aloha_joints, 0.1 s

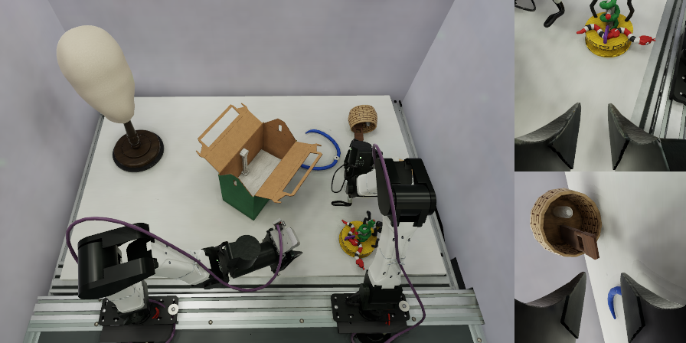R joints -1 118 49 41 26 100, 507 -348 44, 80 -43 -42, -39 17 -91, 38. L joints -75 94 32 49 -7 -1, 136 -111 106, 37 -90 -22, -92 -38 -2, 30. Camera -154 3 952, 53 -1 -85, -1 -100 1
[-1.306, 1.637, 0.560, 0.854, -0.123, -0.015, 0.31, -0.012, 2.064, 0.854, 0.717, 0.450, 1.751, 0.39]

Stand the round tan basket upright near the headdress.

[-1.303, 1.637, 0.561, 0.864, -0.120, -0.019, 0.31, -0.028, 2.072, 0.877, 0.715, 0.433, 1.741, 0.40]
